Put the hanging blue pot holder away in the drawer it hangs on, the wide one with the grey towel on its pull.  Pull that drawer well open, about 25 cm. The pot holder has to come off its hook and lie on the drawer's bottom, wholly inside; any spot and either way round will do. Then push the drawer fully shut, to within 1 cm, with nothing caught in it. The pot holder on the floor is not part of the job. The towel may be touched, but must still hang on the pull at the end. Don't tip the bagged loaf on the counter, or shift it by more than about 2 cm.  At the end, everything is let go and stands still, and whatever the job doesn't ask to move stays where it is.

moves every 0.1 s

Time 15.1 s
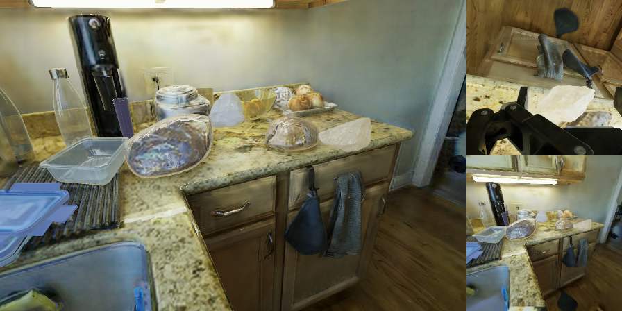C525 R639513403483598509421492439088e690450283

R493512500503497497460
R487524499505494494460
R481536499508490491461
R477544498509488488471
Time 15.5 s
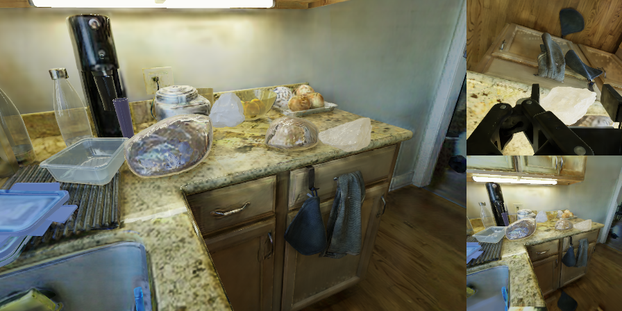C525 R635519403487598513424498435062e690449283

R478545497509488488480
R478545497510488488489
R479544498510489488500
R479543498510489489500
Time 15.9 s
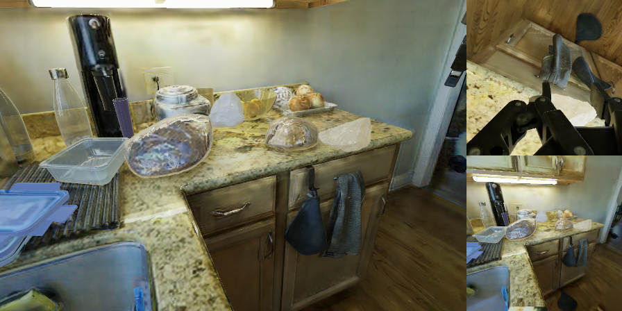C525 R628532403496598520433513427046e687448285

R478543497510489489500
R478543497510489489500
R478542497510490489500
R478543498510490489500
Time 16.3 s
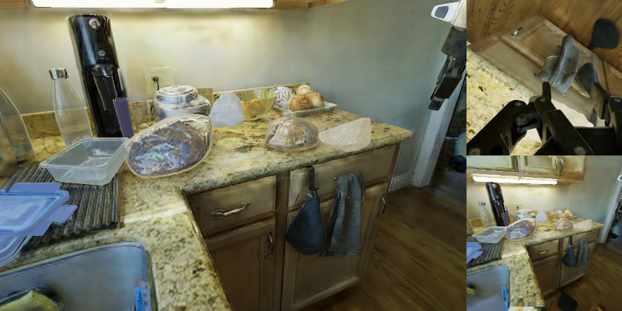C525 R621544402504595530444527421046e682445289

R478544498510490489500
R479543499509490489500
R480544500509490489500
R480544502509490489500
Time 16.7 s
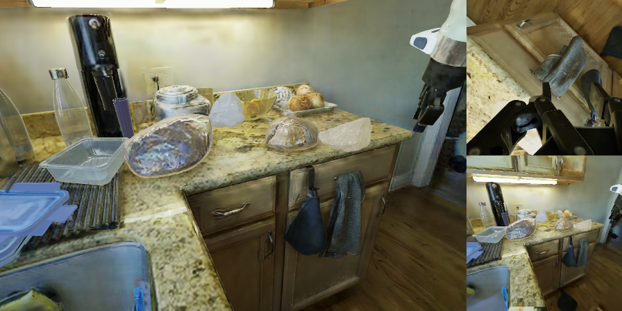C525 R614555401509592538455538419046e675443294

R481543502509490489500
R480544502509490489500
R478545502509490489500
R476543503508491490500
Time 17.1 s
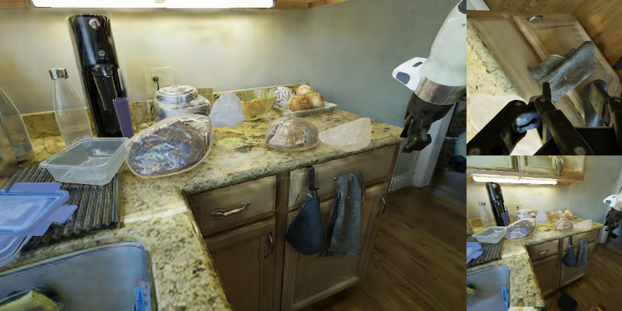C525 R609569401516585550473552419046e661440304

R473542504508490491500
R470543505508490492500
R471542506508491491500
R470543507508491491500
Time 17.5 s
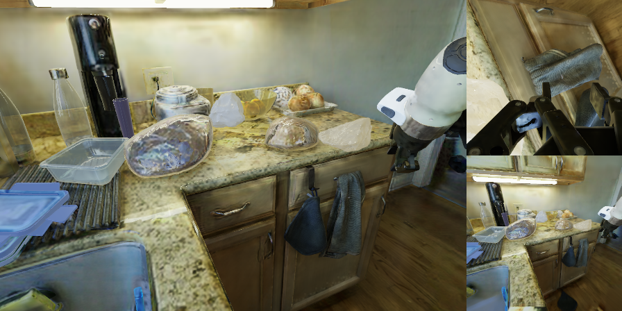C525 R603581400519578559488562422046e651441319

R468544508508491491500
R469544508508491492500
R472545514508491492500
R476546520508490491500
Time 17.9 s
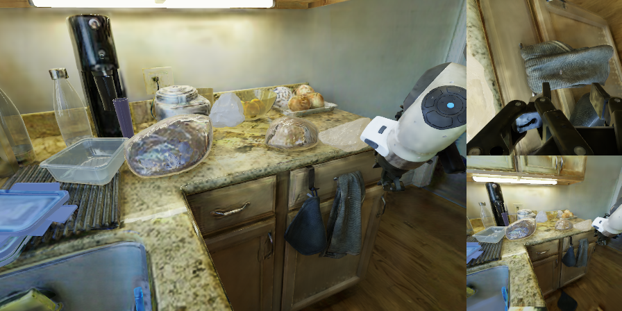C525 R597592402520571568503569427046e644447340

R480544524508490491500
R488540533507492493500
R496535540506493494500
R501529545506494494500
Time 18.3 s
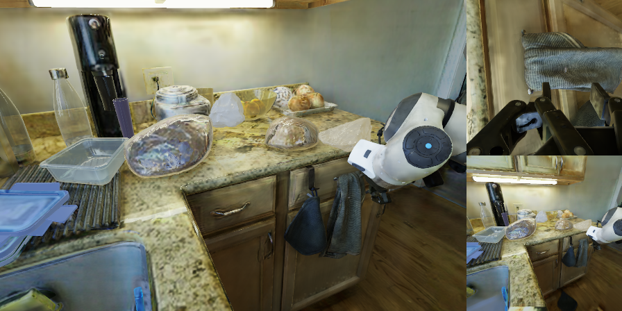C525 R594603411519565574515572433046e639456356

R502519534505496496500e488521523
R503516534505496496500
R503513536505495496500
R504513541506495496500
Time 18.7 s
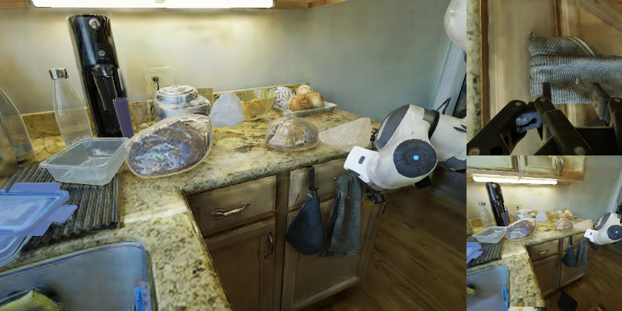C525 R596608420519562576520574435046e637461363

R504510532504496497500
R504513530503497497500
R502513527502498498500
R502513527502498498500
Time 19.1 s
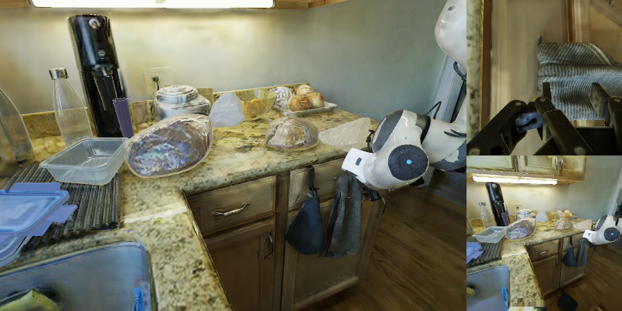C525 R599612430518559579523575438046e637466367

R502512525501498498500
R502510519
R501509516
R501508514
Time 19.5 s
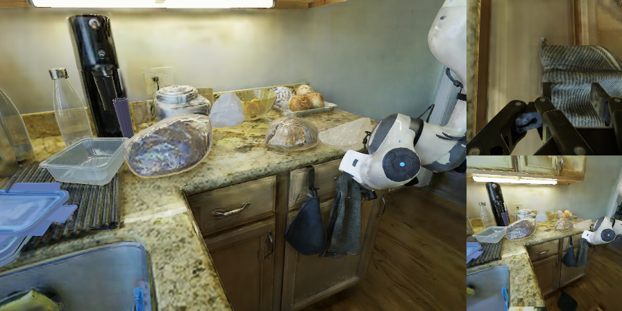C525 R599614435518558579524576439046e637469370

R501507513
R501507513
R502507512
R502507512
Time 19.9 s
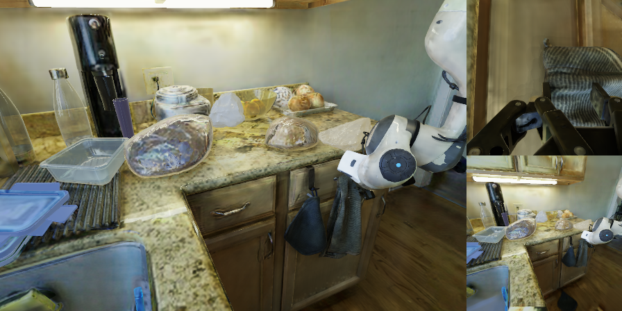C525 R600615438518558580524576440046e637471372

R502507510
R501506508
R500505505
R500504503
